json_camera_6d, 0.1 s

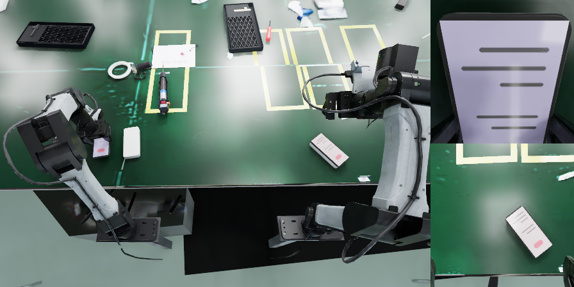R 356 -96 658, 0 -2 100, 100 -1 0, 98. L -456 -12 938, 4 50 87, 98 -19 7, 64. Camera 848, -2 -46 -89
{"right": {"position": [0.356, -0.096, 0.658], "rotation": [-0.013, -1.000, -0.016, 1.000, -0.013, -0.004], "gripper": 0.098}, "left": {"position": [-0.456, -0.012, 0.938], "rotation": [-0.194, -0.846, 0.497, 0.980, -0.187, 0.065], "gripper": 0.064}}

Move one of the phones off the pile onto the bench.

{"right": {"position": [0.356, -0.096, 0.658], "rotation": [-0.013, -1.000, -0.016, 1.000, -0.013, -0.004], "gripper": 0.098}, "left": {"position": [-0.456, -0.009, 0.951], "rotation": [-0.168, -0.863, 0.476, 0.985, -0.164, 0.051], "gripper": 0.050}}
